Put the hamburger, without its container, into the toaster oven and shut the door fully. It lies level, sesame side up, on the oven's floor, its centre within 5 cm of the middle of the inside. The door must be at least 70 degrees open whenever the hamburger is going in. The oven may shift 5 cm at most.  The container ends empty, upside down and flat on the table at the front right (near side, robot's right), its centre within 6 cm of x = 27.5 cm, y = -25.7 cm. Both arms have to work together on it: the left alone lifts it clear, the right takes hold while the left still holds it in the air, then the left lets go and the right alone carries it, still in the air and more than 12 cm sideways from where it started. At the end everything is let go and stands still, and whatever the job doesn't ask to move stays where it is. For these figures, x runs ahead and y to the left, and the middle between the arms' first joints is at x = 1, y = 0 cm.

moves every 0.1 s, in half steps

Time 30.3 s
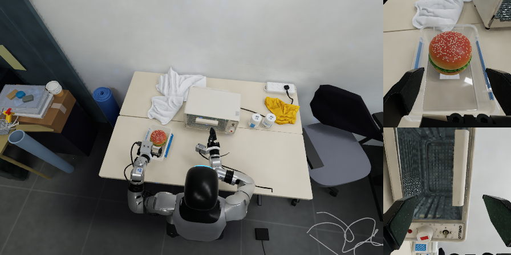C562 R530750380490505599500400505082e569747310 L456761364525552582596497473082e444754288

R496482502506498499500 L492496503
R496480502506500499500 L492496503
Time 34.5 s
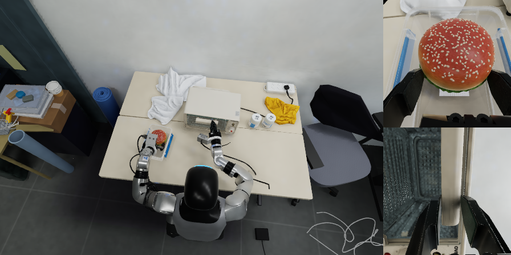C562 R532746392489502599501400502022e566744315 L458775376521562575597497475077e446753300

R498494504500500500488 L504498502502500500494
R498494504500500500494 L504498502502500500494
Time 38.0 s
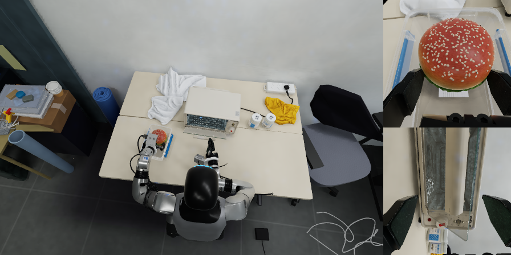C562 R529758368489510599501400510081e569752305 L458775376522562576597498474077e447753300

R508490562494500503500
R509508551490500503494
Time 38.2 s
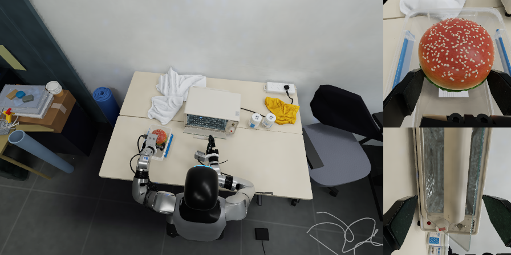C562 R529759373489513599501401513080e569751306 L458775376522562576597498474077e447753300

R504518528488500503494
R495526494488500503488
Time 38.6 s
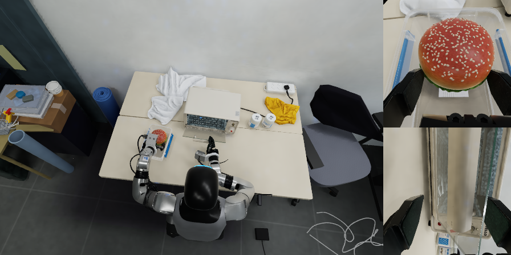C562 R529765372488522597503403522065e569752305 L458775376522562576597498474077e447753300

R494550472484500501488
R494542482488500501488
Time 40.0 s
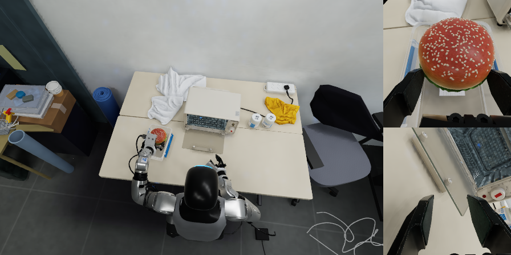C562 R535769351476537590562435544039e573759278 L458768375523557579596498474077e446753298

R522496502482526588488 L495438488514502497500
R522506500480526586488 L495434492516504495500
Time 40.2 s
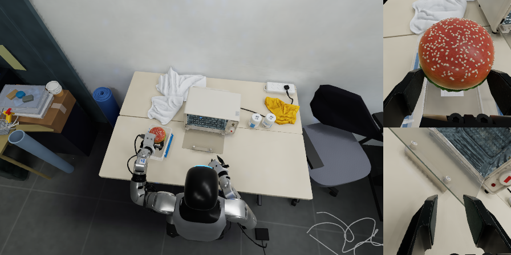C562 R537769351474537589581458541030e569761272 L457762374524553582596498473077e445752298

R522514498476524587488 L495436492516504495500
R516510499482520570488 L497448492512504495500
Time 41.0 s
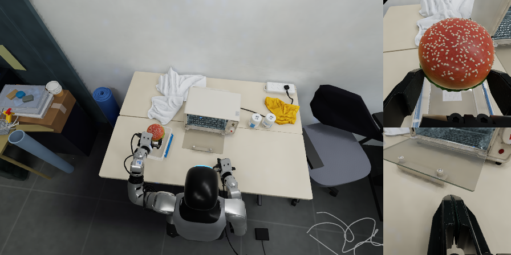C562 R542772350472536589595500530000e560764267 L457753373527546585596498471077e443750297

R492496497
R490498499
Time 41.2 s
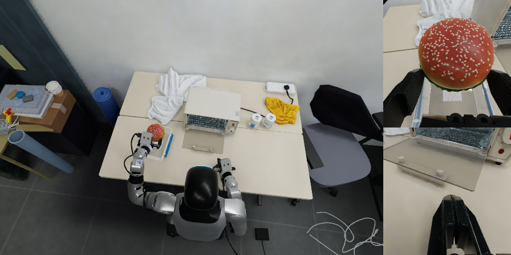C562 R542772350472536589595500530000e560764267 L457753373527546585596498471077e443750297

R490498499
R490498499500498502504
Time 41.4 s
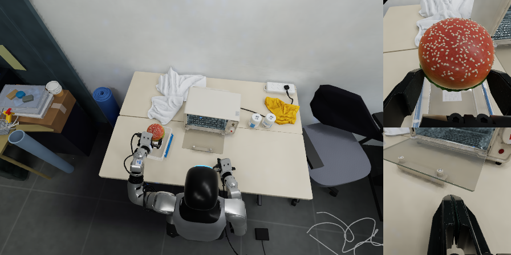C562 R542772350472536589595500530000e560764267 L457753373527546585596498471077e443750297

R490498499
R490496497
R490496497
R490496499
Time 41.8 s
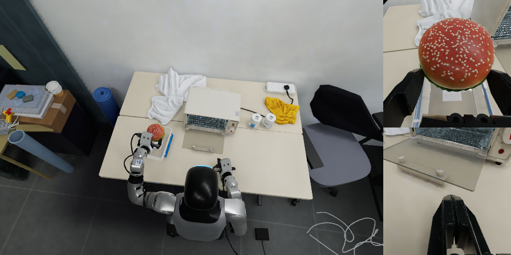C562 R542772350472536589595500530000e560764267 L457753373527546584596497471077e443750297

R490498499
R490498499
R490498499 L526502502502500500500
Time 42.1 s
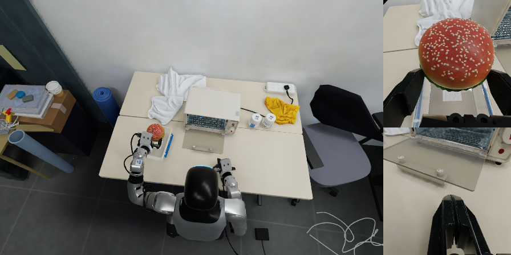C562 R542772350472536589595500530000e560764267 L457753373527546585596497471077e444750298

R490498499 L553502503504502500500
R490496499 L591506504506504499500
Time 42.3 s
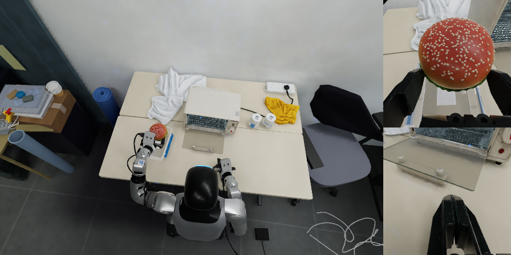C562 R542772350472536589595500530000e560764267 L462753374528544586596497471077e446753300

R490496499 L611512502504506500500
R490496499 L625512501504508500500
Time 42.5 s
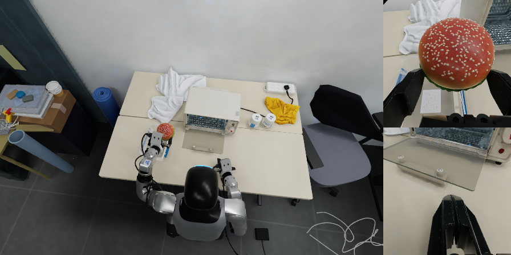C562 R542772350472536589595500530000e560764267 L472753374530542586595496469077e452756303

R490496499 L625512501504508502500
R490496499 L627514503504508502500
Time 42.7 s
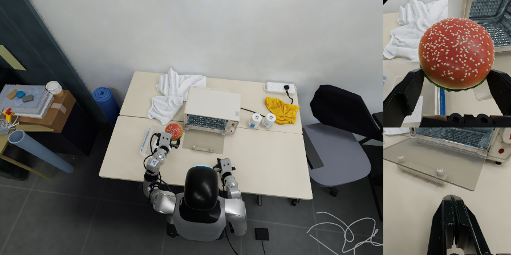C562 R542772350472536589595500530000e560764267 L483754375532540586594495466077e459759306

R490496499 L627514503506506503500
R492496499 L621512511508506503500
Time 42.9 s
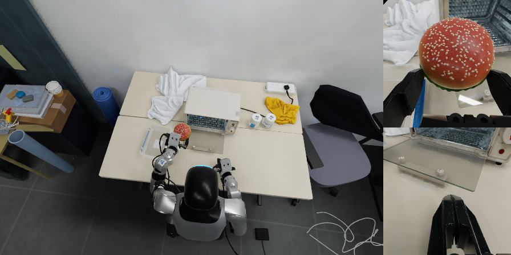C562 R541772350471536589595500531000e560764267 L494755375534539586594496465077e465761308

R492498499 L620508519510506501500e560506521
R494500499 L612510538510504501500
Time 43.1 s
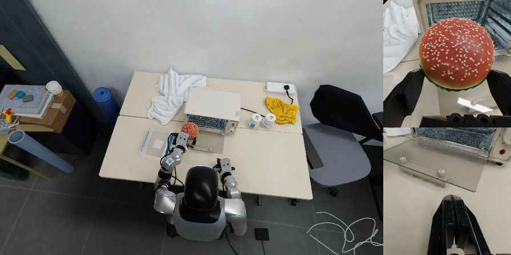C562 R541772350471536589595500531000e560764267 L504756378535537586593497463077e470761310

R496500498 L607516551508504499500
L594516566508502501500
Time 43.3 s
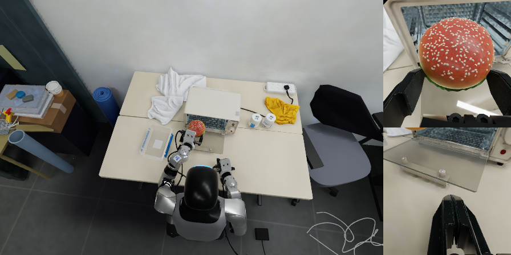C562 R541772350471536589595500531000e560764267 L512757383535535587593497463077e475760313

L587518573508502499500
L571516576508502501500
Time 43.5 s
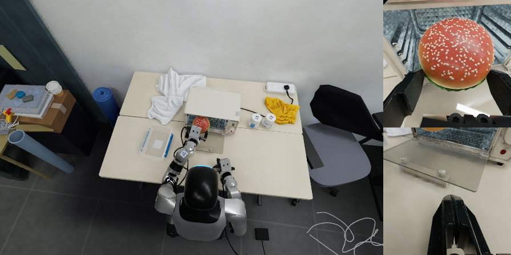C562 R541772350471536589595500531000e560764267 L518758390535534587593497464077e479757317

L559516577506502501500
L547514574
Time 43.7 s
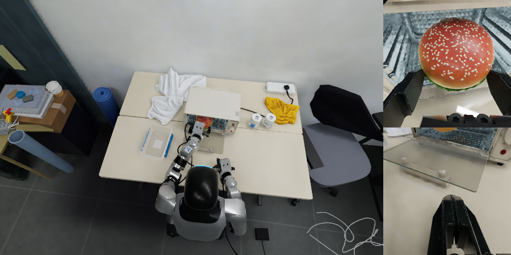C562 R541772350471536589595501531000e560764267 L522760397535533588593497464077e483753321

L538518571
L528528548
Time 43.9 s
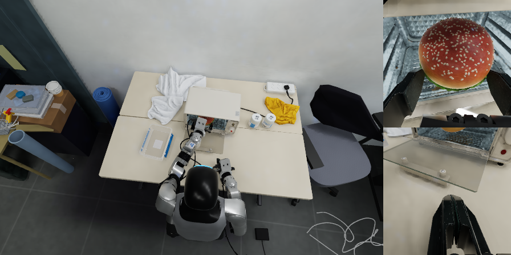C562 R541772350471536589595501531000e560764267 L525762403535533588593496464077e487748324

L519536528
L515528513506502501500
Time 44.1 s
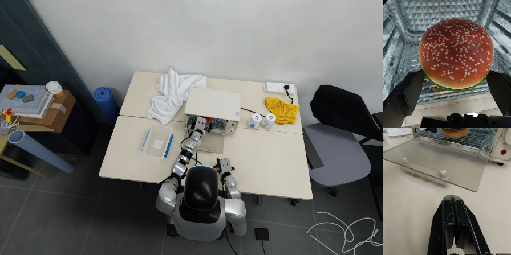C562 R541772350471536589595501531000e560764267 L525767406534534588594496465077e490745325

L519512506506504501500
L518496502508506503500
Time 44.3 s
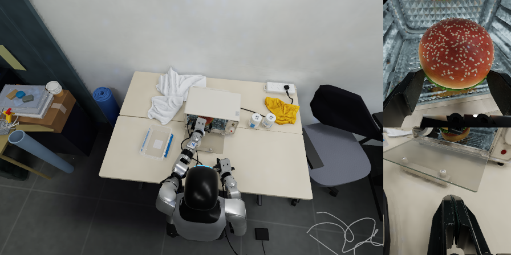C562 R541772350471536589595501531000e560764267 L525769407534534588594495466077e491744326

Re510498501 L518490500506506503500
Re510498501 L520486498506506503514
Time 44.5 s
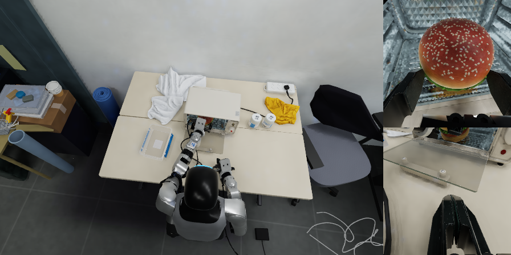C562 R541772350471535589595501531000e561764267 L524769407534534588594496466077e491743326

L522486496506506503506
L522484496506506503500
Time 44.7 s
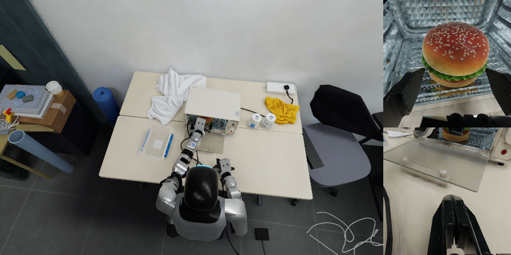C562 R541772350470535589595501531000e561763266 L524769407534533588594496466081e491743326

L522484496506506503500
L522486496504506504500
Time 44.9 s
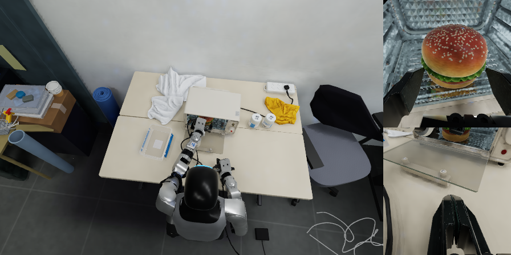C562 R541772350471535589595501531000e561763266 L525769407534533588594495465081e491743326

L520488496504506504500
L512480477504506504500
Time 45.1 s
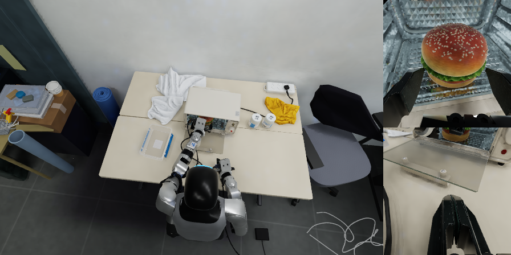C562 R541772350471535589595501531000e561763267 L524769406534534588594495466081e490745325

L504470455506506503500
L498446428508508503500
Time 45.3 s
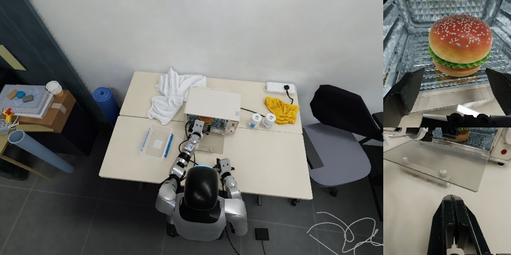C562 R541772350471536589595501531000e561763267 L521770402532535588594497466081e486751322

L498430412508510501500
R501516508 L470424410508508499500
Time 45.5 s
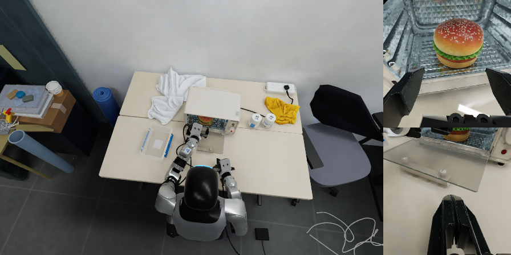C562 R541772350471535589595501531000e561763267 L518765395533534588594498466081e480756318

R501530514498500498500 L444428417508508499500
R504544528496500498500 L416432431506506499500
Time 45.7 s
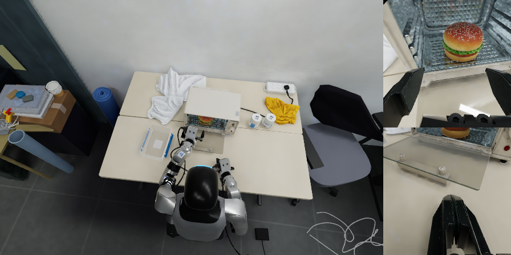C562 R541775352470536588595501531000e561764268 L510760389533533588594499466081e473759314

R508548539494500497500 L404438440504506498500
R508526549496500498500 L395450449502504498494
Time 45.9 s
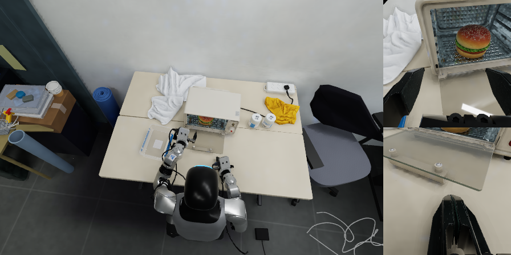C562 R541778356470538588595501532000e561764271 L499756384532533589594500466080e466759311

R511504553500500500500 L389462454500502498494
R512464545508502503500 L384476462496498498488
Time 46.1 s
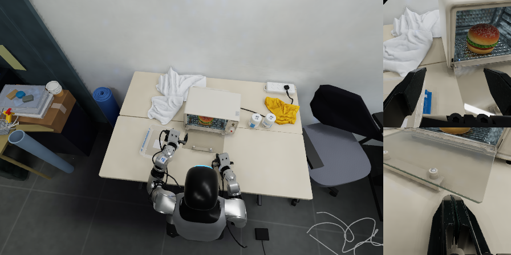C562 R541778360469538587594501533000e562765276 L487753380531534589594500467074e459759307

R513434537513504507500 L379484469494494499488
R512400545523504508500 L377494473492492499488
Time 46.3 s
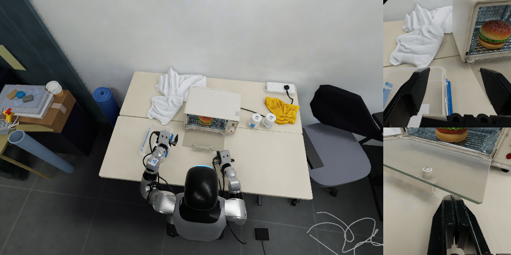C562 R542773363469534589595501533000e562764279 L476753378529537588595500469065e452757303

R513390551525502508500 L375500477492492499488
R516400561523502508500 L382510480488492499488
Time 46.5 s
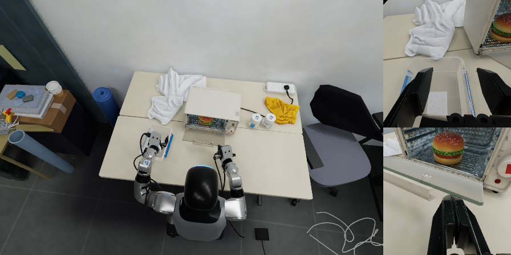C562 R542763368469526591595500532000e562764285 L464754375526541587596499471056e447754299

R516408569521502508500 L386516484488490499491
R519428581517502507500 L394528485484492501493
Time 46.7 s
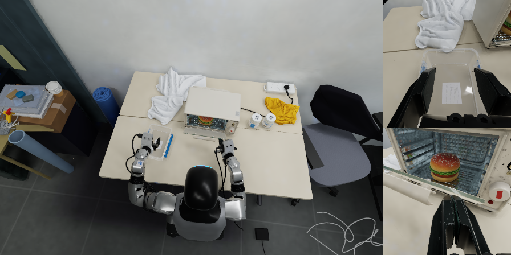C562 R543755375468519593594500533000e562762292 L455755374525545586596497473050e443750296

R522442588515502507500 L394536485482492504500
R524462584513502507500 L415532490484492505500
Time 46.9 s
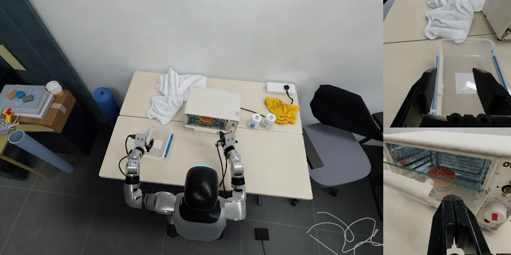C562 R544750383467515593594501533000e562760299 L446759372523550584597497475047e440747294

R521474576512504505500 L435526492488494503500
R513490513506504501500 L463516495494496503500
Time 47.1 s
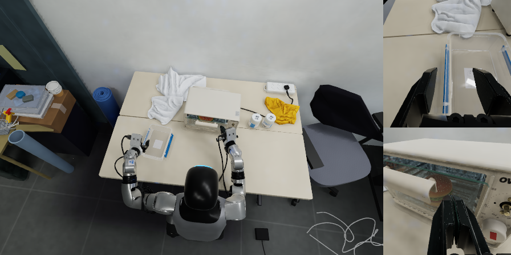C562 R545749388467512594595502533000e562758302 L442760372522552582597496477047e439746293

R502496456 L482510496
R494490436 L494506499
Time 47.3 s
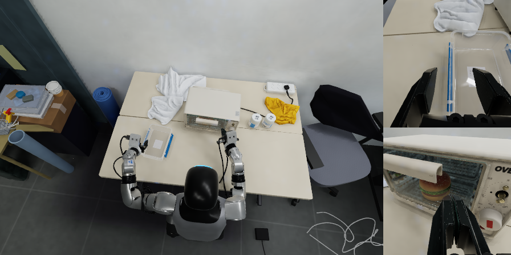C562 R546750383469513594595501531000e562760298 L440761372521553582597496477047e439746293

R489482447506498501500 L496506498
R492484473 L496506498
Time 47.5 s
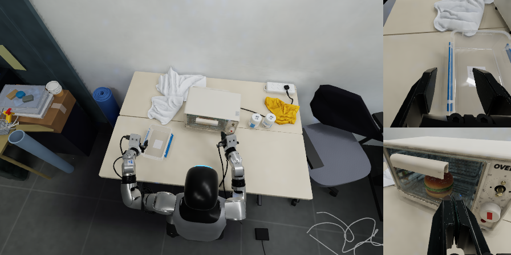C562 R545749379468512594595501532000e562761295 L440761372521553582597496477047e439746293

R495488490 L496504498
R498490500 L496504498
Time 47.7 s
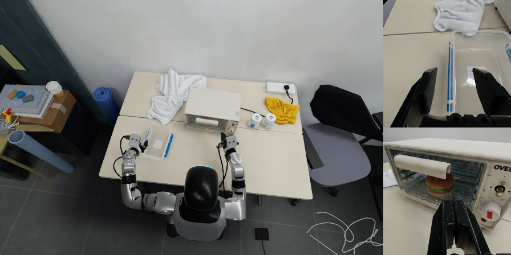C562 R545749378468511594595501532000e562761294 L440761372521553582597496477047e439746293

R498494500 L496504498
R498494500 L496504498
R498494500 L496504498
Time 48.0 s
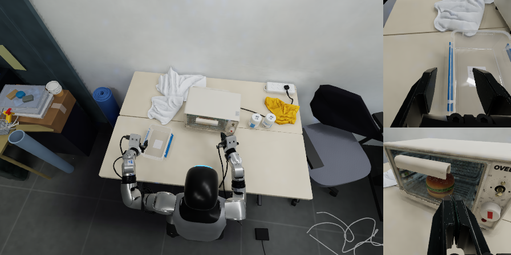C562 R545749378468511594595501532000e562761294 L440761372521553582597497478047e439746293

R498494500 L498504498
R498494502 L498504498
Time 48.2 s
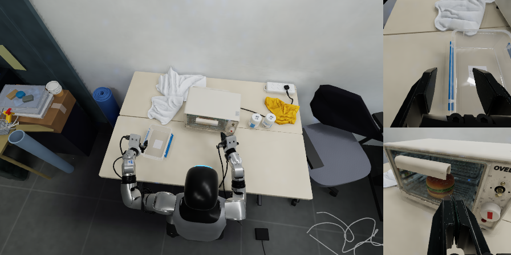C562 R545749378468511594595501532000e562761294 L440761372520553582597497478047e439746293

R498496502
R498496502
R500496502
R500496502
R498494502
R498494502 L503512508496502500500
